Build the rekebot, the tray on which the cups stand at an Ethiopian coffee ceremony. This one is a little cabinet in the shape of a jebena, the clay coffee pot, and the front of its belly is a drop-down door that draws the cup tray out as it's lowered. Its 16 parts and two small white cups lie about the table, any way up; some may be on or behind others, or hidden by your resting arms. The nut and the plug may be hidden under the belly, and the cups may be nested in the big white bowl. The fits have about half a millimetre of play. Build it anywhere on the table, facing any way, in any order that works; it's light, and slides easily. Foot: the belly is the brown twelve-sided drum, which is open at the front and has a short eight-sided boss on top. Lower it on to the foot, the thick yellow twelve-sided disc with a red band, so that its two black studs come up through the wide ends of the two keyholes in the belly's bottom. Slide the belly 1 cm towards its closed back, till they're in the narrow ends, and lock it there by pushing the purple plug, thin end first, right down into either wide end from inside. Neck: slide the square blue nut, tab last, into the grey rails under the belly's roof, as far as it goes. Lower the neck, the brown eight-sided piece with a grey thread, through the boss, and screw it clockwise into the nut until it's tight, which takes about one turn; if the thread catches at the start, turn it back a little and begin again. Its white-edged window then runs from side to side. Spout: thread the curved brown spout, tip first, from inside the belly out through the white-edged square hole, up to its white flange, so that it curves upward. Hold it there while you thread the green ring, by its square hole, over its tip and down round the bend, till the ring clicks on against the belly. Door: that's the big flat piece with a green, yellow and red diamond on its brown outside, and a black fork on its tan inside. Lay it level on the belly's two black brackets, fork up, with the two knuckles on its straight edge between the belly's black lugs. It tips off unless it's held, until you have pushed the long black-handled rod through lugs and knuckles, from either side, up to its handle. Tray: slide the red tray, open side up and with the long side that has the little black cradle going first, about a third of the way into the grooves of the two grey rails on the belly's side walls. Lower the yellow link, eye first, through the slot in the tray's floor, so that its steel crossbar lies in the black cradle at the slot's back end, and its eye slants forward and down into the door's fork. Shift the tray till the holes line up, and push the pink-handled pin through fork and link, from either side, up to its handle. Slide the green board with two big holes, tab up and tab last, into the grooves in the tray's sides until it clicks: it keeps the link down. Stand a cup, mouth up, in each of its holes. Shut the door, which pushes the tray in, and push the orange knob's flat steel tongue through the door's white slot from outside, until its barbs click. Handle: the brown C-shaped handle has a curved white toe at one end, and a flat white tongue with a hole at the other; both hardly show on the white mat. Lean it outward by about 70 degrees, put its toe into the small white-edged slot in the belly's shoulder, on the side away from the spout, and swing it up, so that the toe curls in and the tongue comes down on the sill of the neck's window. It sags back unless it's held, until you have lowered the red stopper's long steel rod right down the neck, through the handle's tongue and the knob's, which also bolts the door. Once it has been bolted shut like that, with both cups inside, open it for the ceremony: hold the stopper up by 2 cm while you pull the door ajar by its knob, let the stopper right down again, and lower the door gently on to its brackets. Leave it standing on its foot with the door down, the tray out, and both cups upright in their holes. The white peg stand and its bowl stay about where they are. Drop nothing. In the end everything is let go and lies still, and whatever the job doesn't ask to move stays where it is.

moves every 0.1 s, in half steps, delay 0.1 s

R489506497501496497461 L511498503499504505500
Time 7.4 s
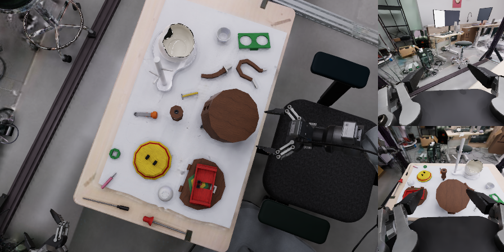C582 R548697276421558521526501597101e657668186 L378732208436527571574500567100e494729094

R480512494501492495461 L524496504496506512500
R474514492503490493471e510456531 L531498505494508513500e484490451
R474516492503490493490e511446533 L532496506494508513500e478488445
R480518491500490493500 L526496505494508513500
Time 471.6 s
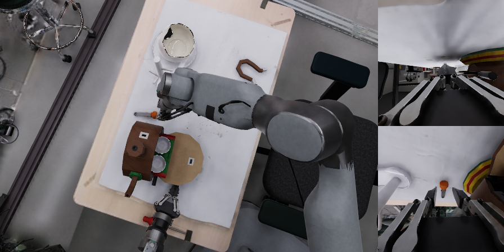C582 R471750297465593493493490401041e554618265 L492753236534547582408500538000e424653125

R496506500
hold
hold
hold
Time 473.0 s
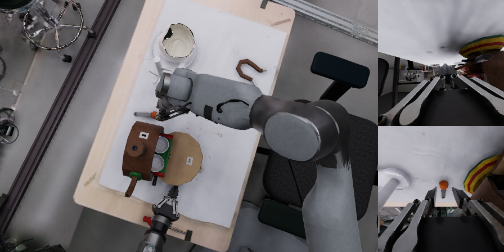C582 R471751297465594493491490401041e553618265 L491744235534547581407500538000e423646122

Re490492495 L494464506
L492464507
L490464506
L486466508
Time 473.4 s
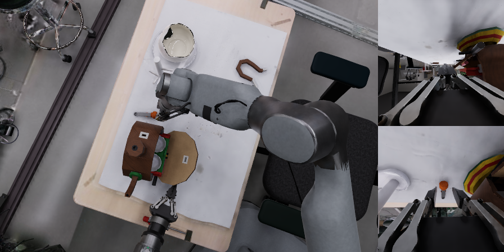C582 R471751297466594493491489401041e552618265 L490738235534547581408500538000e423642119

L484470508
L482470509
L481470507
L479472508
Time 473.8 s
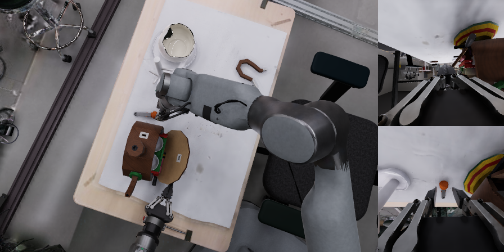C582 R471751297465594493491490401041e552618265 L487733236534547581408501538000e422638117

L475478508
L473480509
L471480510
L481486507
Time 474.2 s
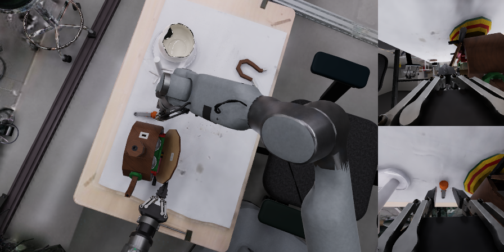C582 R471751297465594493491490401041e552618265 L483729237534547581408501539000e422636115

R499504498503498501500 L481490507
R497506499505498501500 L480492505
R498510497506500499500e488494496 L476490507
R498510497506500499500e487494494 L478490506
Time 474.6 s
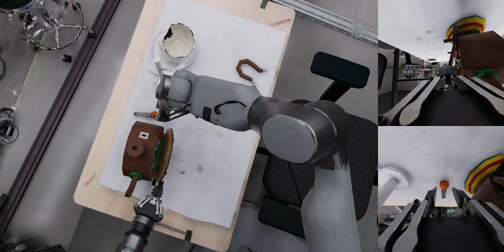C582 R470751297465594496491492401041e552617265 L479728238534547582408500539000e422634113

R498508497 L483492506
R502506499 L486494504
R498508501504500500500 L490496503
R497512499 L490496503
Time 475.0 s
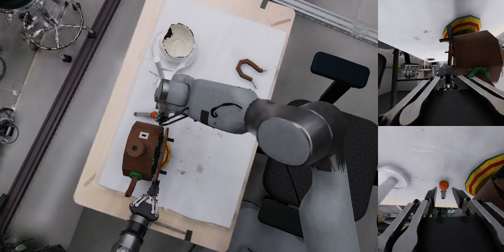C582 R470752297465594498491495401041e550617264 L477727238534547582408500538000e422634113

R497514495504498500500 L490496503
R496512498 L490496503
R497510495 L490496503
R498510497503500501500 L492496502
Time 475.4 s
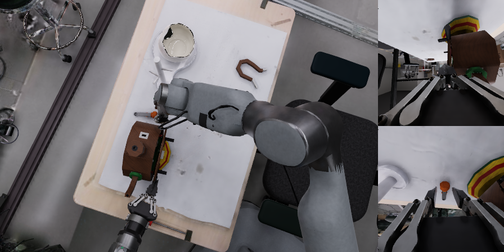C582 R469755297465594500492498400041e549618264 L475726239534547582408500538000e422633112

R497510499 L492496502
R498510497 L492496502
R497510499 L492496502
R496508500 L492496502
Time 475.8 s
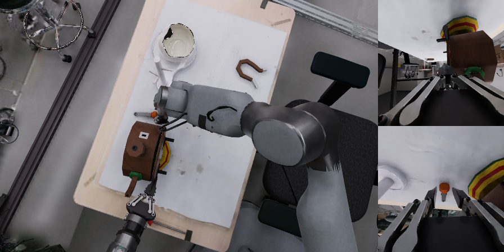C582 R469756297465594502492499400041e549619264 L475726239534547582408500538000e422633112

R496510500 L493498504
R496510500 L492498502
R496510500 L494498501
R496508500 L495496503
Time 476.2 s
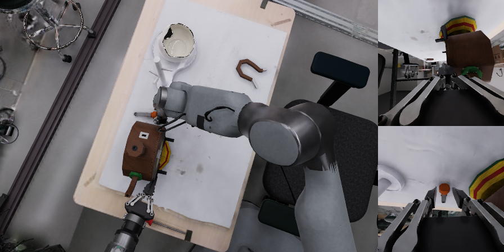C582 R468758296465594501492499400041e547620264 L474726239534547582408500538000e422633112

R497504502502500499460 L495496503
R499502503502500499460 L495498503
R500500500500500500470 L495498503
R501500502500500500475 L495498503
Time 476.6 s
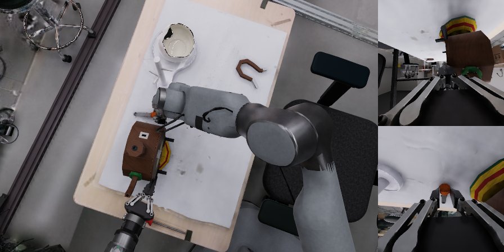C582 R467759296465594502492499400026e547620264 L474726239534547581408500539000e422633112

R501500502500500500475 L495498503
R501502502500500500475 L495498503
L497498502
L497498502
L497498502
L497498502
L497498502
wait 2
L503478489
L508458479
L517448471
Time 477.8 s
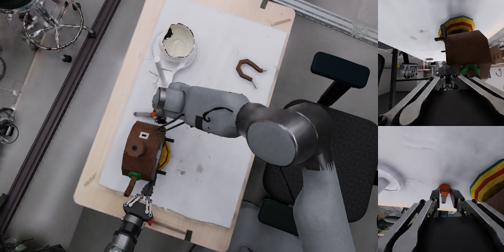C582 R467759297465594502492499400026e547621264 L472723238533547582407500537000e422631110

L527452467
L526452466
L527450467
L527450467
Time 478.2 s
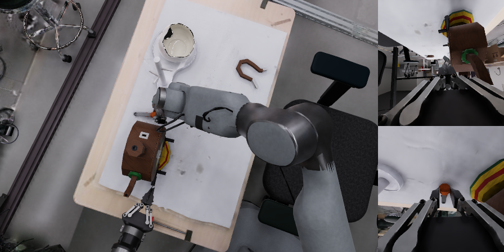C582 R467759297465594502492499400026e547621264 L474713233533547582407500537000e423625102

L527452467
L520472479
L514492489
L510504494
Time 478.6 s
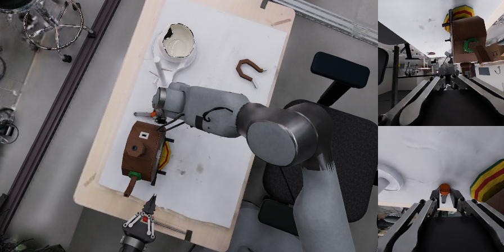C582 R467759297465594502492499400026e547621264 L477705229533546582407499537000e424621095

L510504494
L510504494
L510504494
L510504494
L510504494
L509504495
L505502497
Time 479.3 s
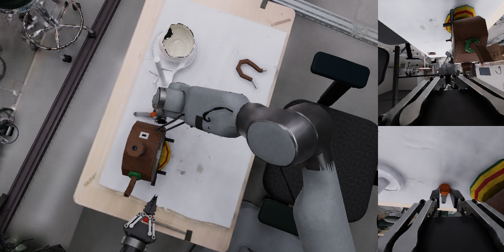C582 R467759297465594502492499400026e547621264 L477705228533546582407500538000e424621095

L503502498
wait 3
R500488500
R500476500
R497466499
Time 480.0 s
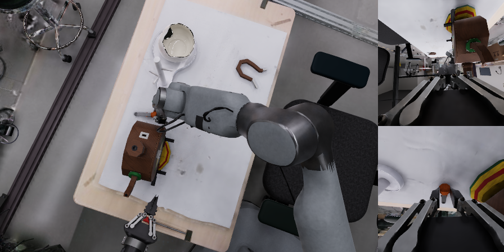C582 R468758297465594502492499400026e547620264 L478705228534546582408500538000e424621095

R495464499
R497474499
R499488498
R499496498
